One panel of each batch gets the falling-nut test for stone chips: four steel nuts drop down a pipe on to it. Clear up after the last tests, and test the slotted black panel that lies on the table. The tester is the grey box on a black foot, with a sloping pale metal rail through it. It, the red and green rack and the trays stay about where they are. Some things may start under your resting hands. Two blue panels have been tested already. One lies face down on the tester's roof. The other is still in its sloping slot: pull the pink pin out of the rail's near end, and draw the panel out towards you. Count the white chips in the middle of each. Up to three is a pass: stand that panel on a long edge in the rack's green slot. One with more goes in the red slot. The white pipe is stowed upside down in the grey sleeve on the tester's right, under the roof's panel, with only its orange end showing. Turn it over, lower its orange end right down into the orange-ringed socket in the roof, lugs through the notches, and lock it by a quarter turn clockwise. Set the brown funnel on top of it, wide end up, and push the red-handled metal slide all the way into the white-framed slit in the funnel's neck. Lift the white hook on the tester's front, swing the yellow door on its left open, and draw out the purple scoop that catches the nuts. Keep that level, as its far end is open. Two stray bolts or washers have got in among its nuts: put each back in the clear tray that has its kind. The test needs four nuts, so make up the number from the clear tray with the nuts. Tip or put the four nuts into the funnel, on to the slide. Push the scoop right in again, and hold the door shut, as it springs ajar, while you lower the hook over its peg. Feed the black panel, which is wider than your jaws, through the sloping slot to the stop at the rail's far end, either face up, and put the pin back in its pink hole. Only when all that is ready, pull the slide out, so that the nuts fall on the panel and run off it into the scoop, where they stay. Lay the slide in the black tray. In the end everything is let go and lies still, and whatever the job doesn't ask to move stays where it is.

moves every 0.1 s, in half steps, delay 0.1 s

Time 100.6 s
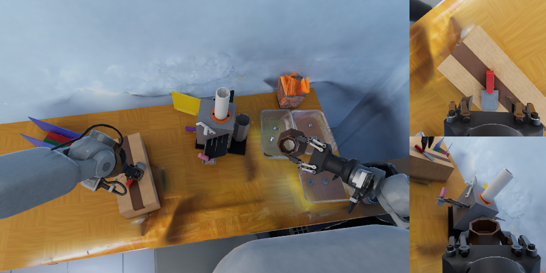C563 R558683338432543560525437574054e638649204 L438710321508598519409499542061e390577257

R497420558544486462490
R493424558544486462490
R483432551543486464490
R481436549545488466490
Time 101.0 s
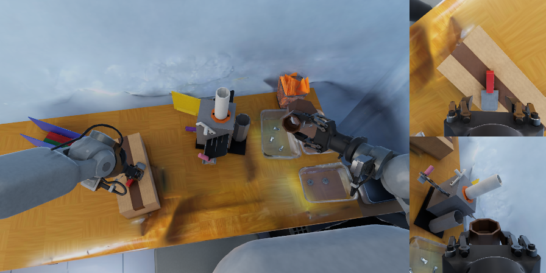C563 R558669350439542567498415552054e641646214 L438710321508598519409499542061e390577257

R474446542545488466490
R468452537545488468490
R463456535545488468490
R463458533545488468490
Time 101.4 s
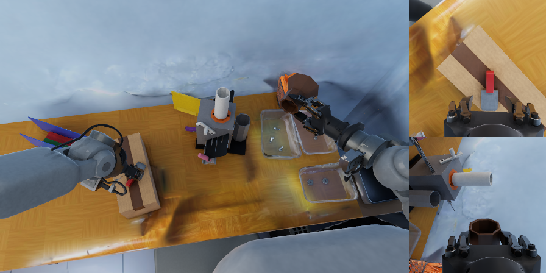C563 R555659358444533576472406521054e644642221 L438710321508598519409499542061e390577257

R461460533545488468490
R461464533545490468490
R455474530545492468490
R449482525545494468490
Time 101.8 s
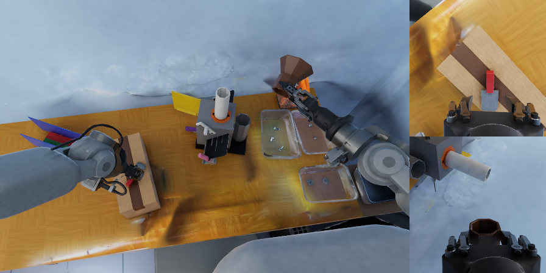C563 R548651365445519582451414487054e645635231 L438710321508598519409499542061e390577257

R440496519543494466490
R434502514543496466490
R425510509543498466490
R417520504543498466490
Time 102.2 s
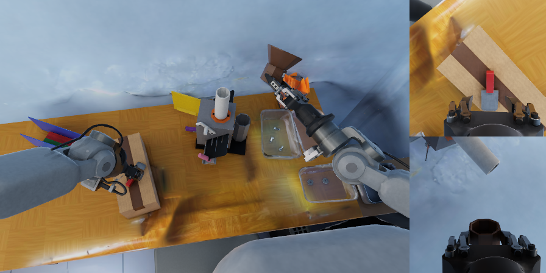C563 R539648370448502586433437461054e645623248 L438710321508598519409499542061e390577257

R405532501541498466490
R402538499541500466490
R408538498543502472490e461620577
R411538502549506472490e451622578
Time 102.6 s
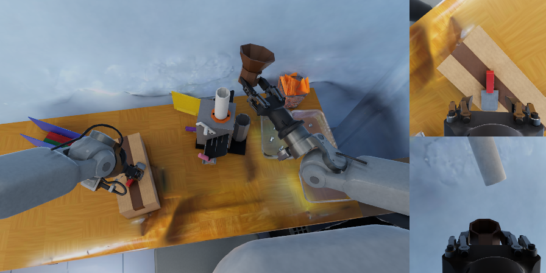C563 R523650371447487584422469446054e637620270 L438710321508598519409499542061e390577257

R417542502545508474490e443606575
R422542499536504479490e444584565
R452546498517500490490
R482546502
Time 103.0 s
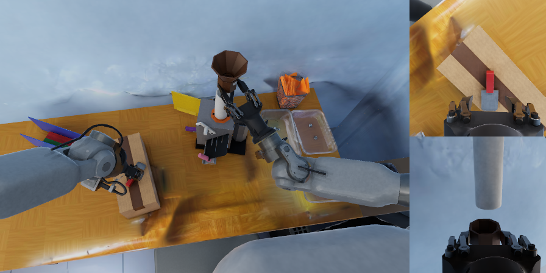C563 R509656372447472580417499445054e629637282 L438710321508598519409499542061e390577257

R496528502
R498510500e498520496
Re501514492
hold
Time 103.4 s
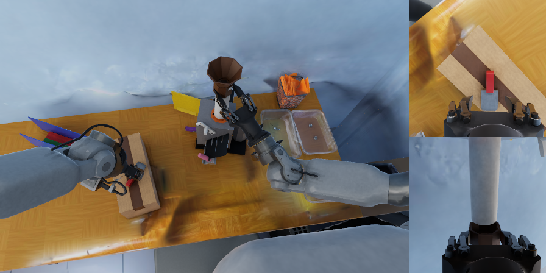C563 R507661372447472580417500445054e626641283 L438710321508598519409499542061e390577257

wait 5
R500504500
R498510500
R498514500498500500490
R496512500e503526484
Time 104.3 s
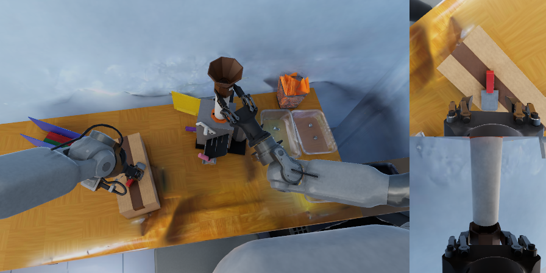C563 R508662372447472580417500445054e626643283 L438710321508598519409499542061e390577257

R498512500e504532480
R504516502
R504518502
R500514500
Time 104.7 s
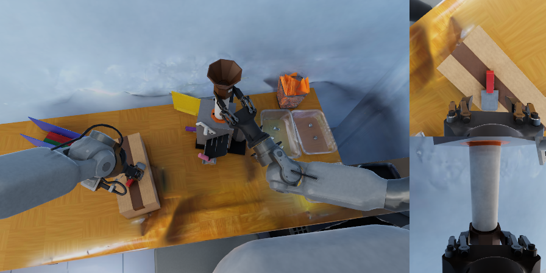C563 R508664372447473580417500445054e627647281 L438710321508598519409499542061e390577257

R498512498e501526484
R498514500e502532480
R502516500
R500516500
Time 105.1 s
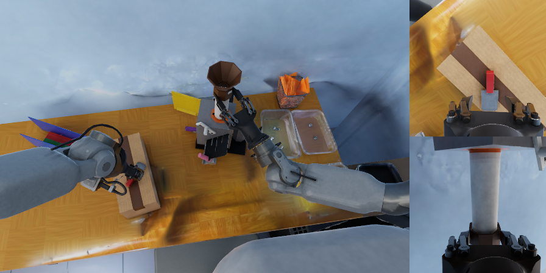C563 R508666372447472580417500445054e627651279 L438710321508598519409499542061e390577257

R498514500
R498514500e499526486
R498514500e500530482
R500514500
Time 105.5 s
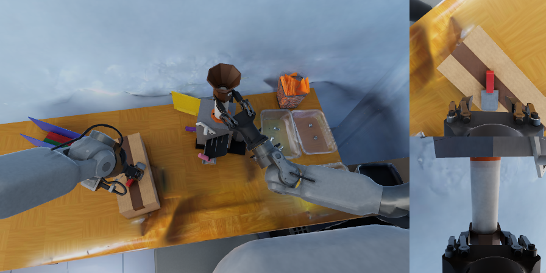C563 R508669372447472580417500445054e626653277 L438710321508598519409499542061e390577257

R500512500
R498510500
R498510500e497524484
R498510498e498528480
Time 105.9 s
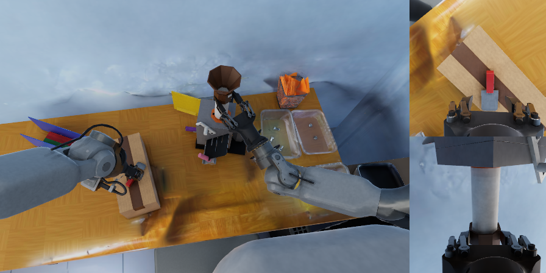C563 R508671372447472580417500445054e626656276 L438710321508598519409499542061e390577257

R502514500
R500510500
R498510500
R500500500
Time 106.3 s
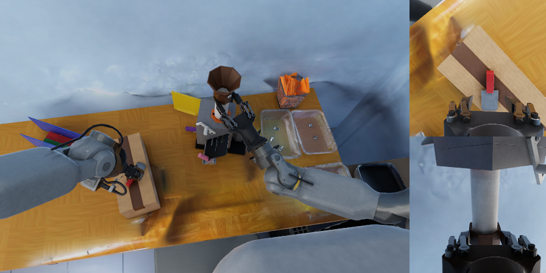C563 R508671372447472580417500445054e626659274 L438710321508598519409499542061e390577257

R500500500500500500490
hold
hold
hold
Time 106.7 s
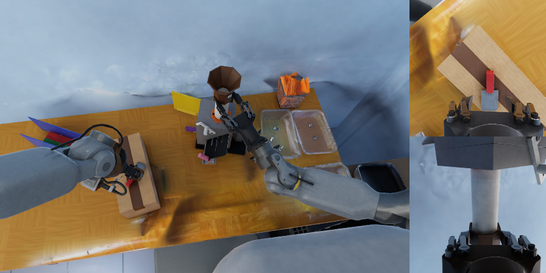C563 R508671372447472580417500445054e626659274 L438710321508598519409499542061e390577257

hold
R498502500500500500518 L500500500500500500487
R500502500500500500518 L500500500500500500487
R500502500500500500516 L500500500500500500490
R500502500500500500505
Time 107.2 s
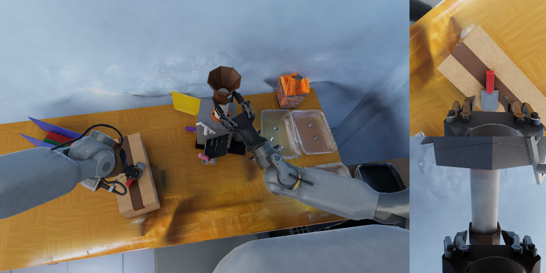C563 R508671372447471580417500445068e626659274 L438710321508598519409499542050e390577257

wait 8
L498504502
L498508502
L498512504e520488518
L498512504e526482520
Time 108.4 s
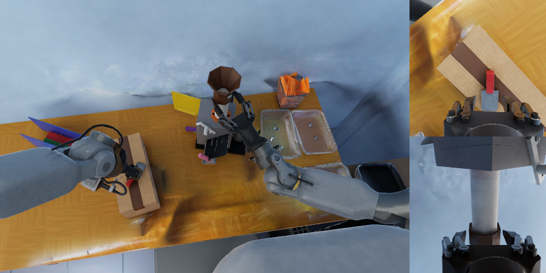C563 R508671372447471580417500444070e626659274 L438711321509598519409500542049e390577257

L494508501
L496506504
L500508504
L500512504e518494518
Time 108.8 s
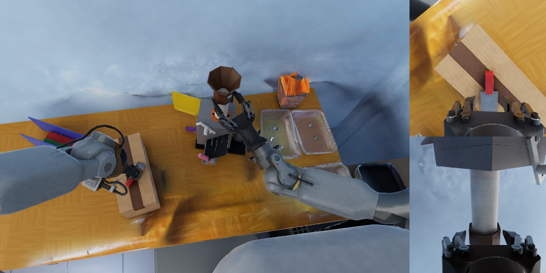C563 R508671372447471580417500444070e626659274 L437712321508598519409499542049e393575260

L502512504e520492518
L498512502
L498512500
L498510500
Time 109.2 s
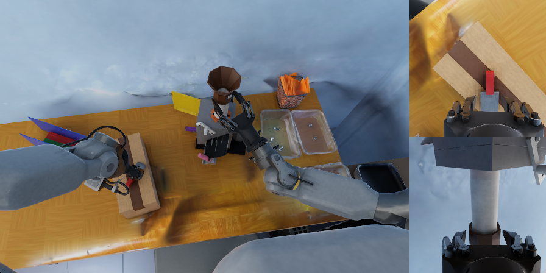C563 R508671372447471580417500444070e626659274 L438714322509598519409500542049e396574263

L498510500
L496510502
L496510502e509498511
L498508502e511498509
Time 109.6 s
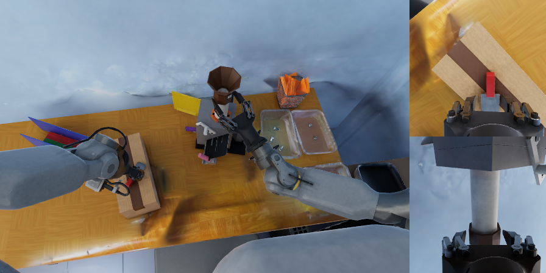C563 R508671372447471580417500444070e626659274 L438716322509598519409500542049e396575264

L500500500
L500500500
L500498500
hold
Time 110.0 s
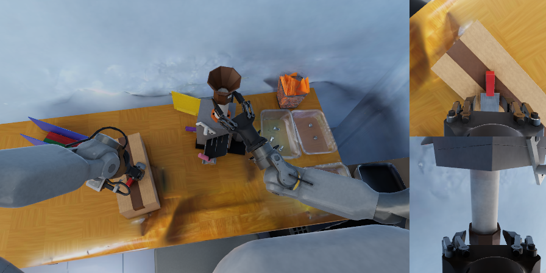C563 R508671372447471580417500444070e626659274 L438716322508598520409499542049e397574265

hold
L496500500500500500495
L494500499500500500495
L494500499500500500490
L496500500500498500490
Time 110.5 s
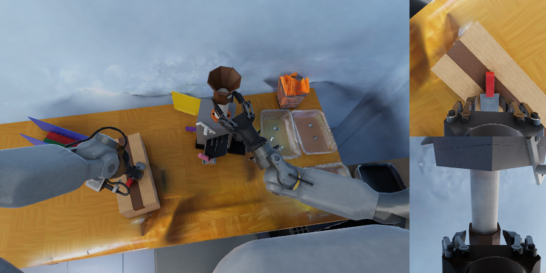C563 R508671372447471580417500444070e626659274 L438716322508598519409500542044e397574265

L496500500500498500490
L498500500500500500490
L498500500500500500490
L498500502500500500490
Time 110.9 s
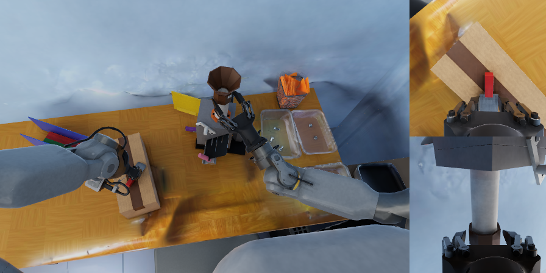C563 R508671372447471580417500444070e626659274 L438716322508598519409500542034e397574264

L498500502500500500495
L498500500500500500495
R514506481 L500478502500498500495
R526514462 L502454502500496500505
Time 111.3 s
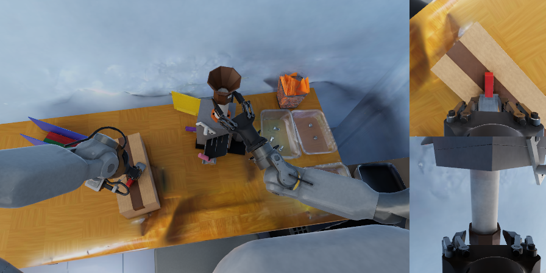C563 R508671371447471580417500445070e626659273 L438715322508598519409500541034e397573264

R532524433498498496500 L530442519500478496500
R532528415497496494500 L556444529497462492500
R492518395496486482500e541470444 L573442539497454492500
R453510383497480470500e536464453 L574440547497448492500
